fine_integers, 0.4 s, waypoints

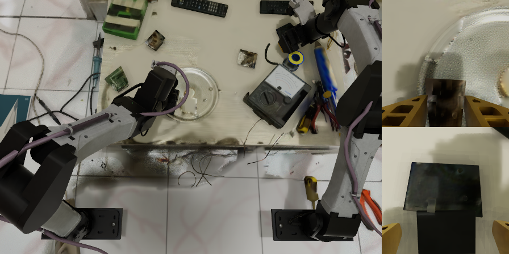R 559 -308 21, 30 20 -93, 55 -84 0, 81. L 376 93 21, 59 -17 -79, -28 -96 0, 30. Camera 83 16 743, 25 0 -97, 1 -100 0
55857,-30844,2140,-28668,-8541,-5307,8074,37610,9302,2060,28664,-4072,9768,3046

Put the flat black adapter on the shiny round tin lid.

55867,-30835,2130,-28667,-8544,-5314,8028,37687,9308,2033,28713,-4085,9669,0
